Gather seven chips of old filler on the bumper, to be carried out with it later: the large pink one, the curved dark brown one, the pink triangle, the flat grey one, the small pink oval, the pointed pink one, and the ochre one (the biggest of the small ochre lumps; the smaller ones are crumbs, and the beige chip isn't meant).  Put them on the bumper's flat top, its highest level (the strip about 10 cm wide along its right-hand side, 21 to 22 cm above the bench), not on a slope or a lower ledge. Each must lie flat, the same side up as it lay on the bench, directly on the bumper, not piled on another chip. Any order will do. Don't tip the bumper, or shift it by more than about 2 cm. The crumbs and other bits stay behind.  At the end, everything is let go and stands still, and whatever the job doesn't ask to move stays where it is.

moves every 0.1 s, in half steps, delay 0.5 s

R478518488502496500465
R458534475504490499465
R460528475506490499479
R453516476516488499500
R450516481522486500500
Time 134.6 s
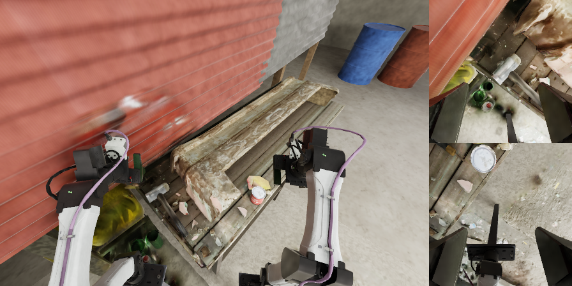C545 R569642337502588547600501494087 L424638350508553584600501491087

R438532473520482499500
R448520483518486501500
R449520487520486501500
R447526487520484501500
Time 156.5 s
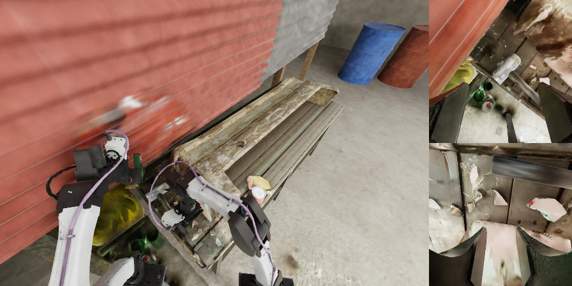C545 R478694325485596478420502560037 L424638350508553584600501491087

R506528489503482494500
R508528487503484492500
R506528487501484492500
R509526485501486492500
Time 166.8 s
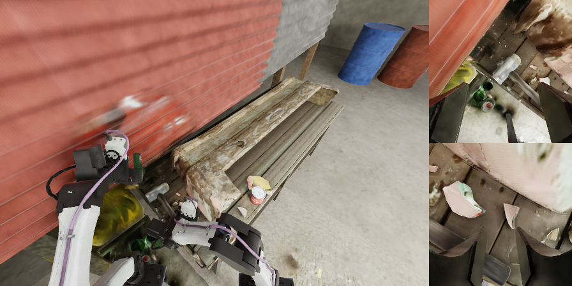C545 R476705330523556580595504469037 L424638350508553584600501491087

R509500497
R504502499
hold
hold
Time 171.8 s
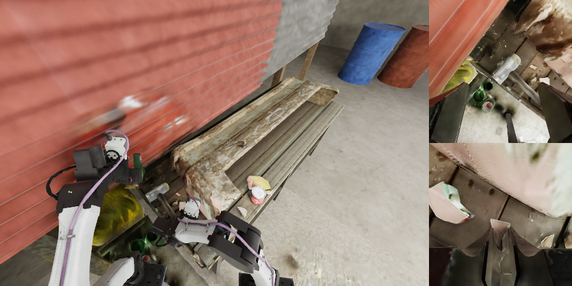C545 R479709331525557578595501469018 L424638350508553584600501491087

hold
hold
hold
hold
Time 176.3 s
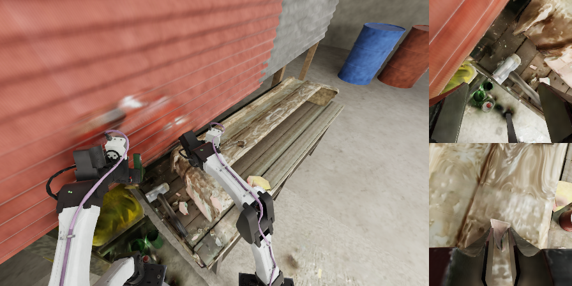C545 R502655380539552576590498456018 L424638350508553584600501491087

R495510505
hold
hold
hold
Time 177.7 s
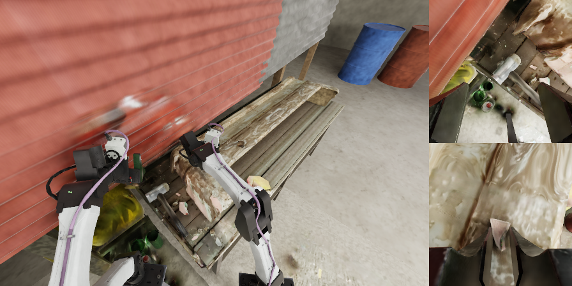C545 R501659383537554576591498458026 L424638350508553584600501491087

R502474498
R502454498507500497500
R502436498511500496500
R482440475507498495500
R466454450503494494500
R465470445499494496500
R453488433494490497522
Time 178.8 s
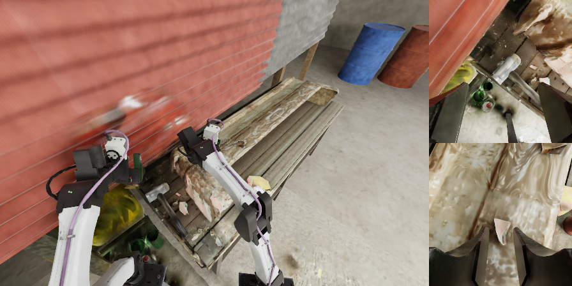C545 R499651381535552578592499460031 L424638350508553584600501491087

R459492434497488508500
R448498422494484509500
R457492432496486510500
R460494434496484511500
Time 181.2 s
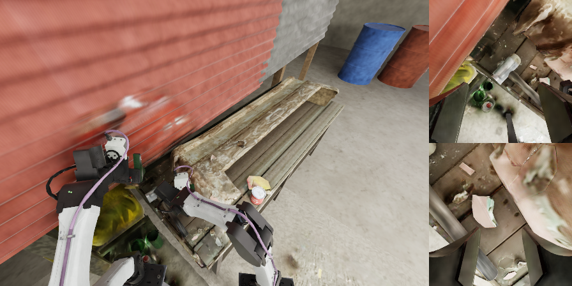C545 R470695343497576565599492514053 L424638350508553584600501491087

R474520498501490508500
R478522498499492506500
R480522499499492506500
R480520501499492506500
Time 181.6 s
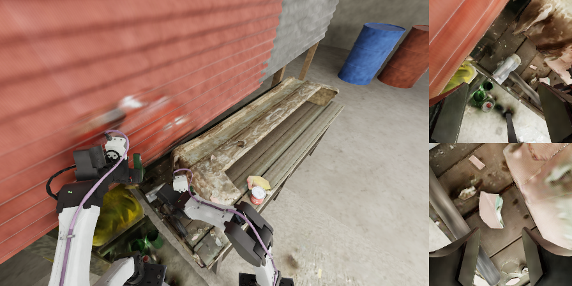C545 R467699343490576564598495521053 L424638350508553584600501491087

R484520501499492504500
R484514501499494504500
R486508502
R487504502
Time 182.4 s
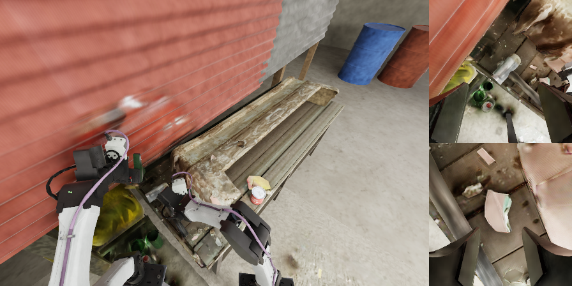C545 R465704342485577562596497527053 L424638350508553584600501491087

R496500501
hold
hold
hold
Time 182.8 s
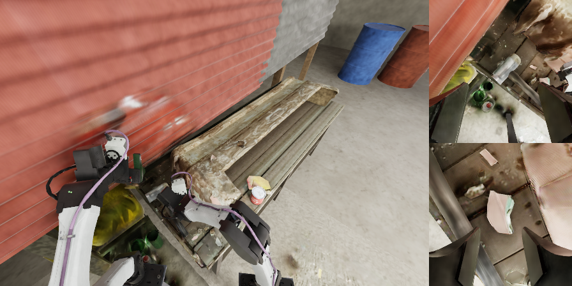C545 R464705342484576562596498528053 L424638350508553584600501491087

hold
R501512508
R499524518
R498534524500502502500
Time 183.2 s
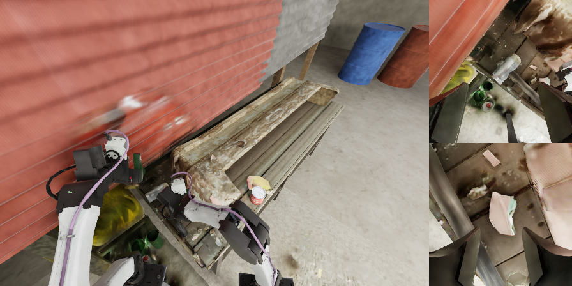C545 R463705342483576562596499529053 L424638350508553584600501491087

R498538524
R495530517
R494524509
R493518503
R496516501
R496514501
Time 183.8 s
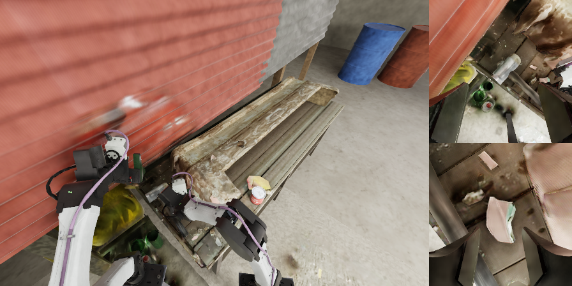C545 R464709345484577562596498528053 L424638350508553584600501491087

R498512502
R498510500
R498508500
R500508498
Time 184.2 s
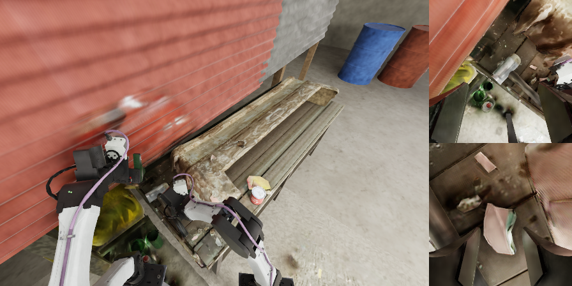C545 R464714346483577562596499528053 L424638350508553584600501491087

R502508498
R503508496498500500464
R503508496498500500464
R503508496498500500478
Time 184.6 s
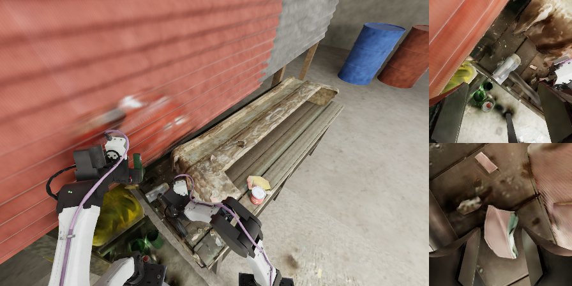C545 R463715347482576563596500528053 L424638350508553584600501491087

R503508496498500500482
R503508496498500500482
R503508494498500500482
R503498494
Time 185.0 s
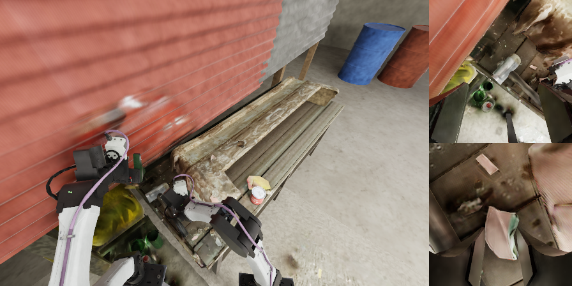C545 R463715347482576563596500528038 L424638350508553584600501491087

R505486495
R505466495
R505446495
R505446495
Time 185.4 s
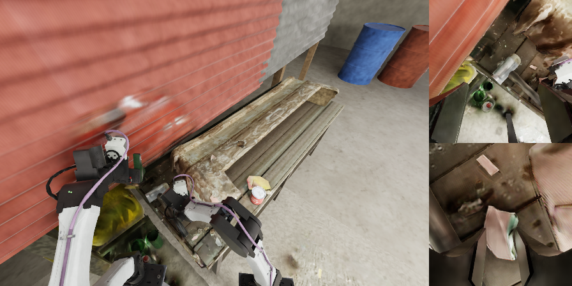C545 R463715347481575563596500528036 L424638350508553584600501491087

R503446496
R500446498
R498446502
R498446502
R498446502
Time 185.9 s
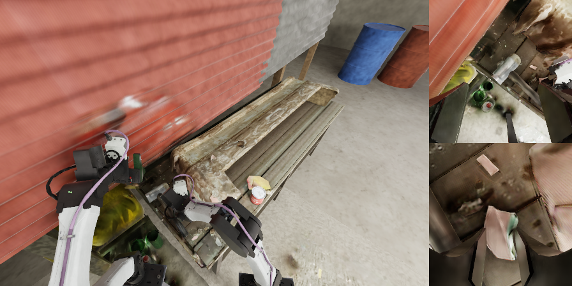C545 R463715347482576562596500528036 L424638350508553584600501491087

R495450503
R490458509505502507490
R493474507503502505490
R497494504
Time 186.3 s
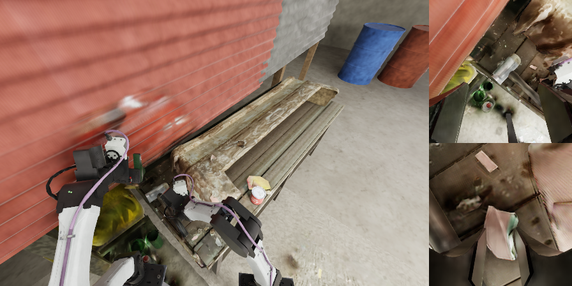C545 R464715346483577561596499528036 L424638350508553584600501491087

R502504500
R502504502
R500504502
R500504502
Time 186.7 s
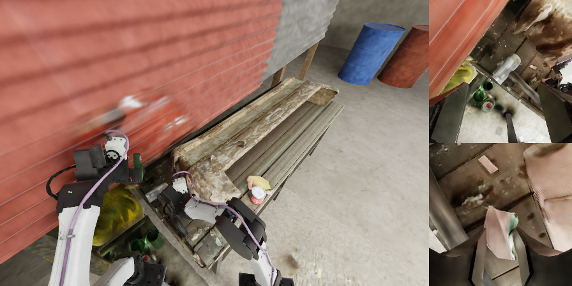C545 R463708346482577562596500529036 L424638350508553584600501491087

hold
R500504502
hold
hold
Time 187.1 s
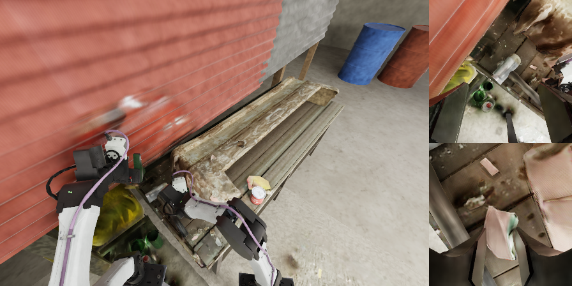C545 R463708346482577562596500529036 L424638350508553584600501491087

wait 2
R500474502
R498446500502502498490
R500404500502504498490
R506372499504506499490
R520350501504506499490
R532346501504508499490
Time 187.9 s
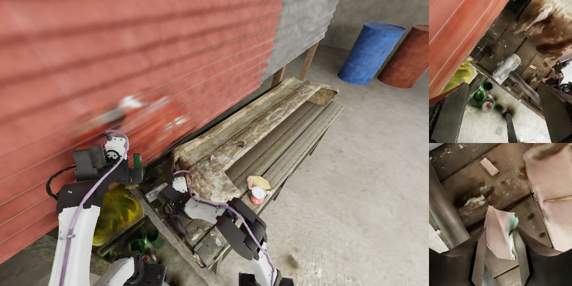C545 R463708346482577562596500528036 L424638350508553584600501491087

R550356506501508494490
R565372513498510489490
R583386524496512487490
R592394530496510487490
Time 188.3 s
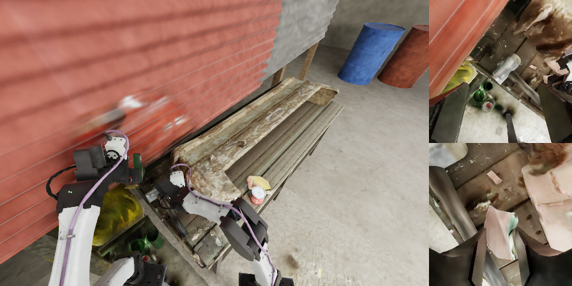C545 R461695348482575563596501526036 L424638350508553584600501491087

R603414540496510487490
R608428545494506485490
R598456543493502485490
R583476538490498486490
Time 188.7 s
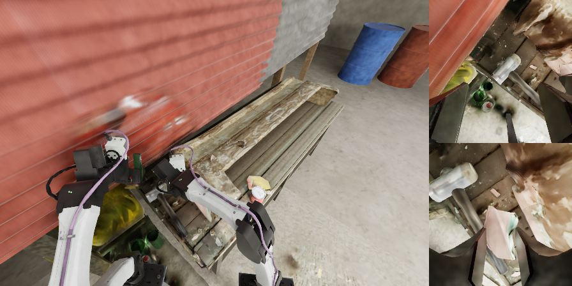C545 R464670353482572567597504522036 L424638350508553584600501491087

R567498534488494488490
R537518519486490487490
R534526524488492488490
R539528533488492490490
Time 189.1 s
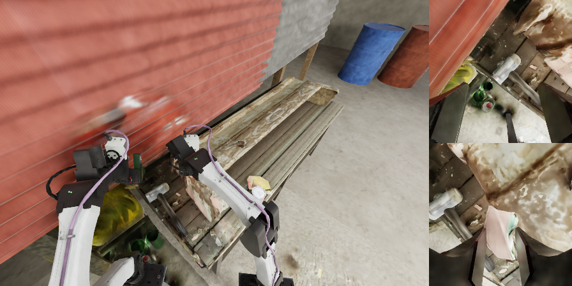C545 R479652363489570570599504511036 L424638350508553584600501491087

R551522547489494492490
R538520537491494494490
R536524537491492494490
R536530537491492494490
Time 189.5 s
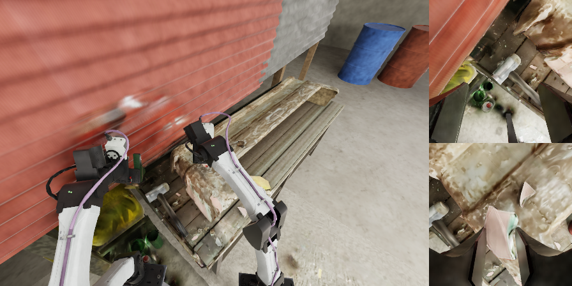C545 R491646370493570571600503507036 L424638350508553584600501491087

R542532550493492495490
R534530540493494495490
R533532544495492495490
R530532548494492497490
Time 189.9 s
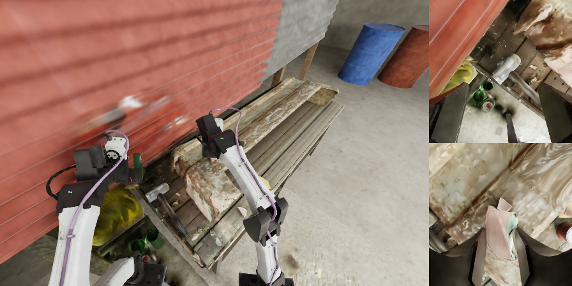C545 R500645377497571570600502503036 L424638350508553584600501491087

R539534557496492497490
R546538563496494497490
R539540555496494497490
R522534550500490500490
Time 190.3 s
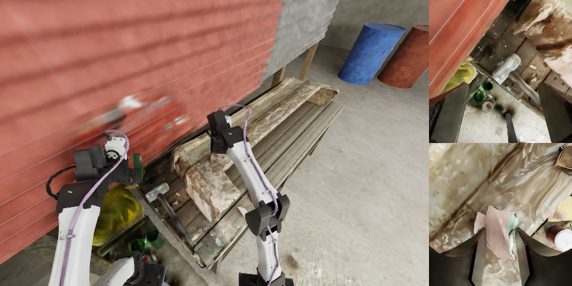C545 R509647383500572569600500500036 L424638350508553584600501491087

R509528544502490500490
R501528541502488502490
R498532538500490500490
R496534534500490500490
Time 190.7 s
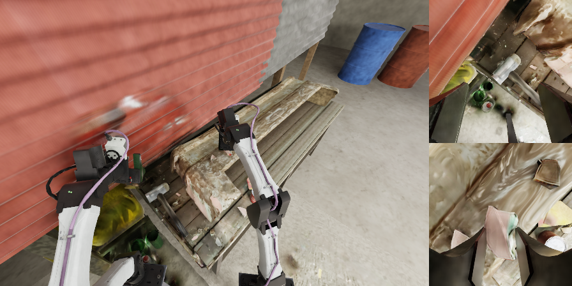C545 R519650390503574567600499497036 L424638350508553584600501491087

R495530532500490500490
R495528530500490502490
R493528527500490502490
R490532525496490501490
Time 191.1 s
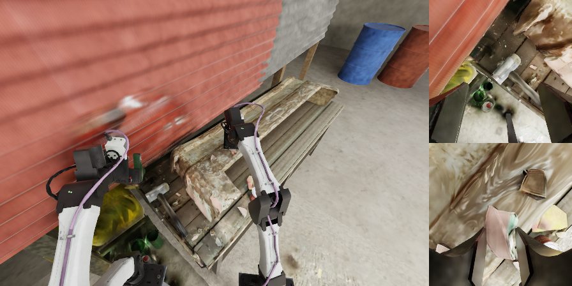C545 R523653394503574567600499497036 L424638350508553584600501491087

R486534522496490501490
R485532518496490499490
R488530510494490499490
R488526510494492499490
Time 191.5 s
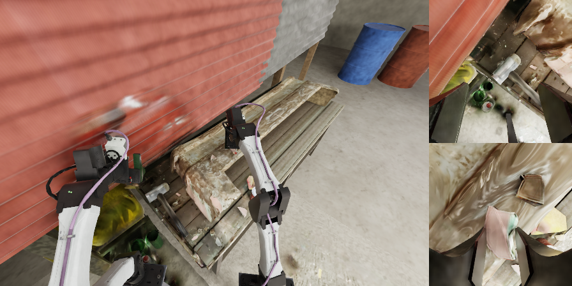C545 R525655396503575566600499497036 L424638350508553584600501491087

R488528510494492499490
R488528508494492499490
R489528502492492499490
R491526503494492499490
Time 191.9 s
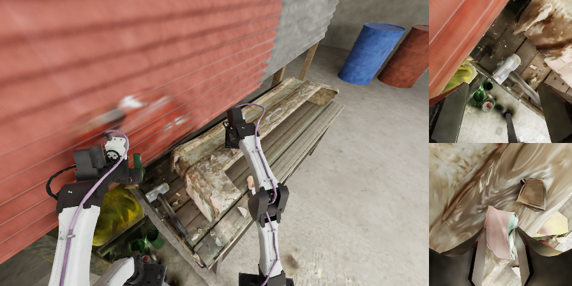C545 R525656397502575566600500497036 L424638350508553584600501491087

R494520501496494499490
R496510499
R498504500
hold
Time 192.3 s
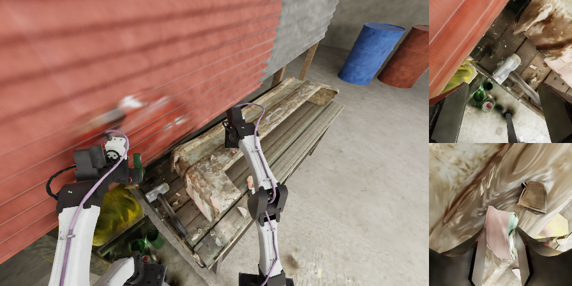C545 R525657398502575566600499497036 L424638350508553584600501491087

R497496504
R499496504
R500496502
R500496500
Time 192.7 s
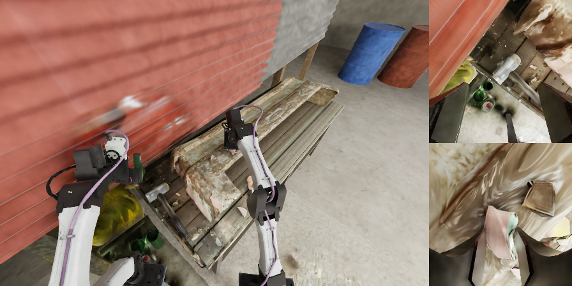C545 R524660398501577564600499500036 L424638350508553584600501491087

R500496498
R501496496
R501496496
R499496494
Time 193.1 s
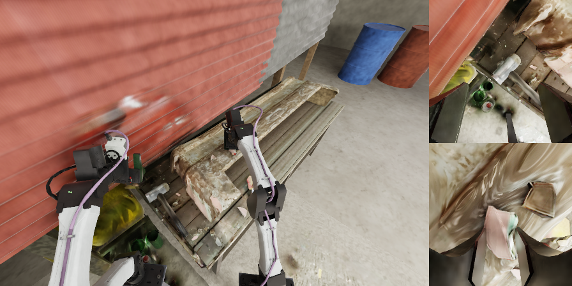C545 R524660399501577564600499500036 L424638350508553584600501491087

R501496496498500500514
R501496496498500500514
R501496496498500500512
R501496496
R498496498
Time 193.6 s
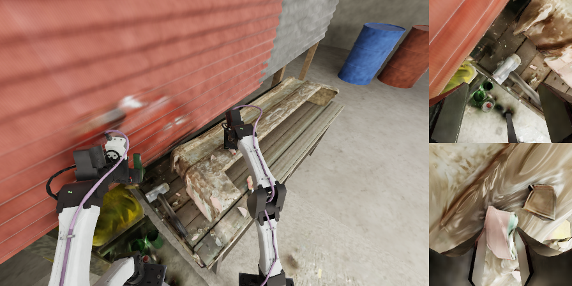C545 R524660399501576565600499500036 L424638350508553584600501491087

hold
R500486502506500501500
R499476504512500500500
R499456504520500499500
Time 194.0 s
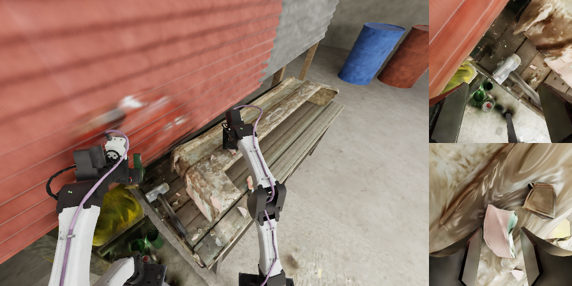C545 R524660399501577564600499500049 L424638350508553584600501491087

R499432504530500501500
R490406486530492501500
R481390468526482502500
R466400450518472501482
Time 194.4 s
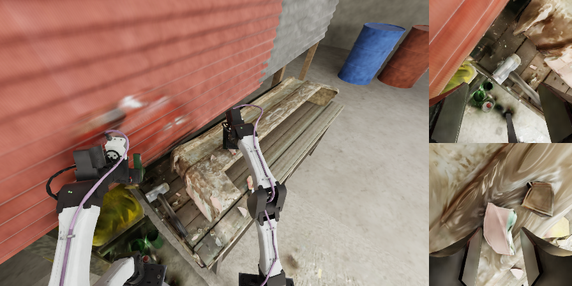C545 R524659398501577564600499500049 L424638350508553584600501491087

R453422431510462502482
R453446429504462499489
R451468419498458498500
R450484414494456497500
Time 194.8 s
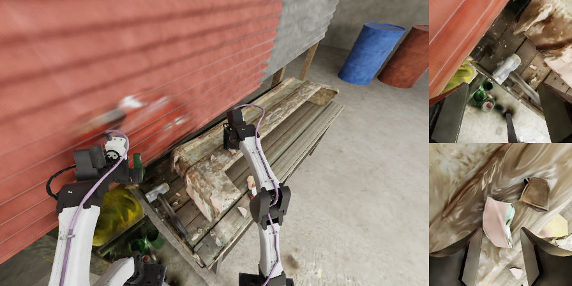C545 R524655396500574568600499501049 L424638350508553584600501491087

R456494424494462497500
R455496421494460497500
R451496417496456497500
R458496426496460497500
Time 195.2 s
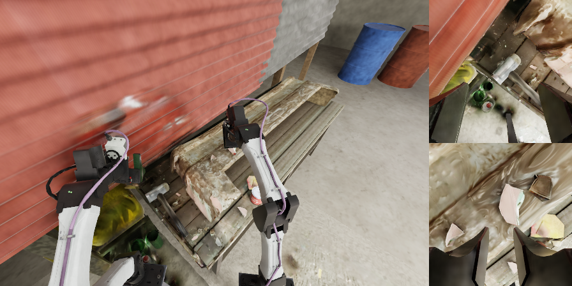C545 R519644389489570571599499516031 L424638350508553584600501491087

R455498421496458497500
R453502419496456497500
R460506426496462497500
R457508422496460497500
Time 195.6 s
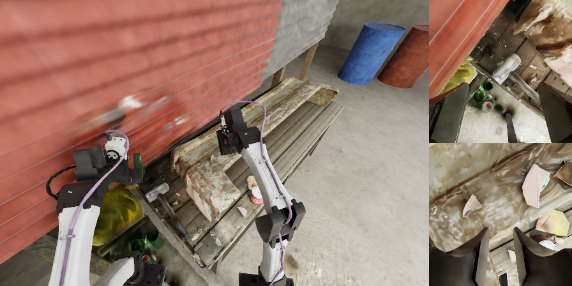C545 R513644378478573565594499533031 L424638350508553584600501491087

R457512420496456497500
R464512427496462497500
R460516424496458497500
R461520422499456496500
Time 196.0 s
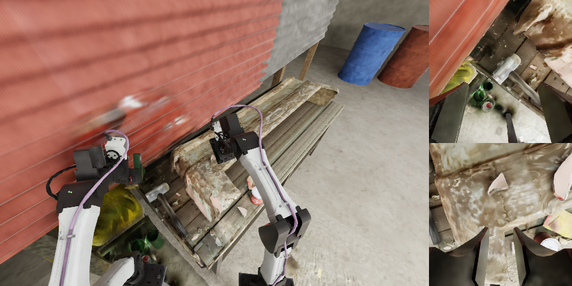C545 R507645368467575557586500550031 L424638350508553584600501491087

R465518429498462498500
R464522427498460498500
R464524427498456498500
R468522436500462498500
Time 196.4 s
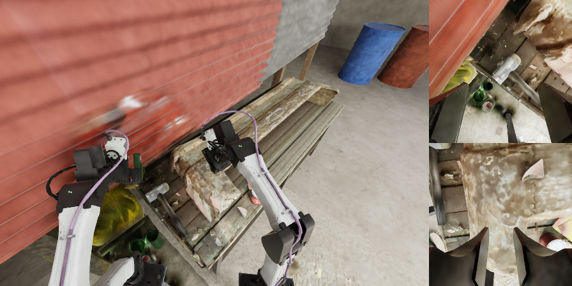C545 R501647358459578548576500565031 L424638350508553584600501491087

R465528433500458498500
R465532431500456498500
R469526442502462500500
R467530442504460501500
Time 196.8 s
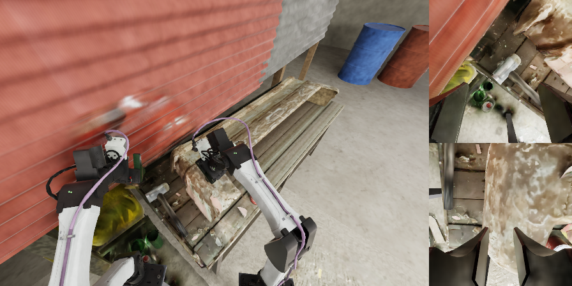C545 R496652348454581537563500578031 L424638350508553584600501491087

R467536442506456501500
R470528450506462503500
R468534452505458505500
R466540452507456505500
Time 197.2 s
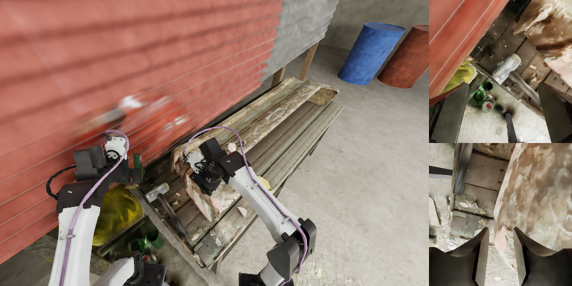C545 R491658338451584525547502588031 L424638350508553584600501491087

R471536455505462505500
R472542453505458505500
R471548456507456507500
R476544461507462505500
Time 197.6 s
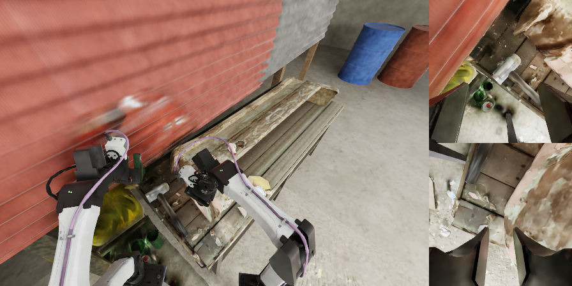C545 R488665330451586514531502595031 L424638350508553584600501491087

R476552459505458507500
R476556463507456507500
R480554464505460507500
R484564465505458507500
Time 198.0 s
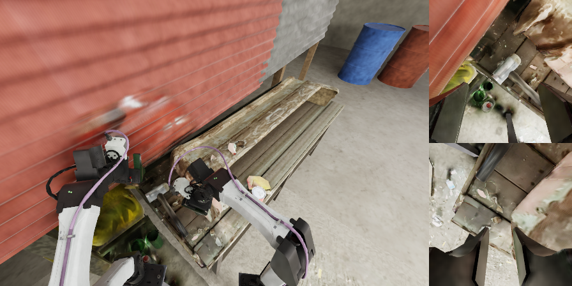C545 R485673323451587504513503599031 L424638350508553584600501491087

R485568471505458507500
R489574472503460507500
R488570476501464506500
R487566480501468506500
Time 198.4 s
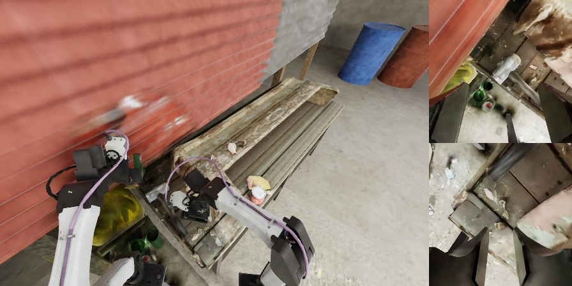C545 R484682317453588495495503600031 L424638350508553584600501491087

R489558482499474506500
R491550482499476504500
R491544482499480504500
R493540483497482504500
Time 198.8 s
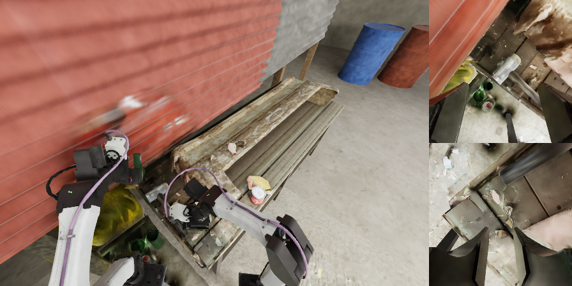C545 R484691314454588489478501598031 L424638350508553584600501491087

R495538481497484504500
R497536481495486503500
R499536480496486501500
R499536480496488501500
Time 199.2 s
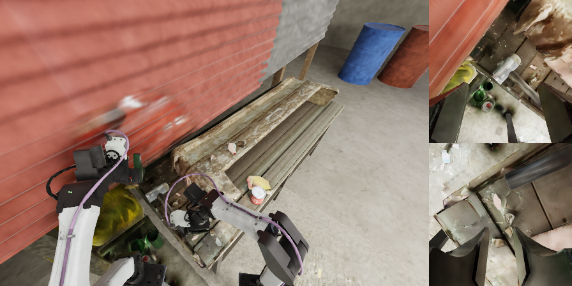C545 R483698313455588485469500595031 L424638350508553584600501491087

R499532480496490501500
R499526480496492501500
R499522482494492501500
R499520480494492501500
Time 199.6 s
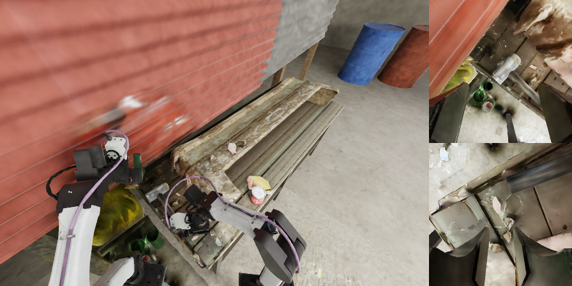C545 R483701313455588483464499593031 L424638350508553584600501491087

R499520480494492501500
R499518480494494501500
R501516482494494499500
R500510488
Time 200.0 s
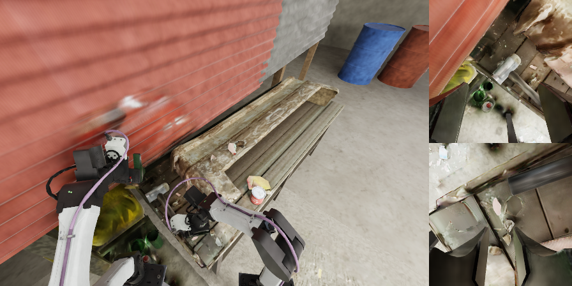C545 R483703313455588483462499593031 L424638350508553584600501491087

R499504496
hold
hold
hold
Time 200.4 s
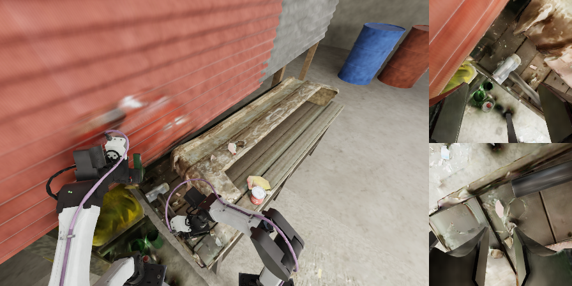C545 R483704311455587481460500592031 L424638350508553584600501491087

hold
R494516499502502500500
R488530498
R484542497
